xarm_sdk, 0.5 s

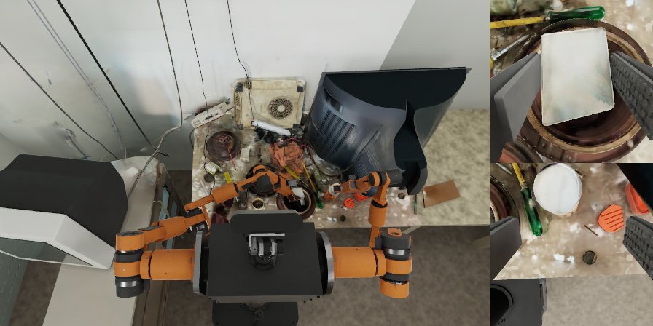R 375 -407 192, 26 -1 -97, -3 -100 0, 73. L 400 -203 120, 3 -58 -81, -100 -8 2, 50. Camera -143 45 1460, 47 0 -88, -1 -100 -1
right.set_servo_cartesian([375.0, -407.5, 192.4, -179.9, -14.9, -1.9])
right.set_gripper_position(850)
left.set_servo_cartesian([400.4, -202.5, 119.6, 178.3, -35.8, -84.4])
left.set_gripper_position(582)

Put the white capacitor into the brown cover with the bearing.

right.set_servo_cartesian([374.9, -407.4, 192.3, -180.0, -14.9, -1.9])
left.set_servo_cartesian([401.0, -202.1, 86.1, 178.1, -36.1, -84.3])
left.set_gripper_position(522)
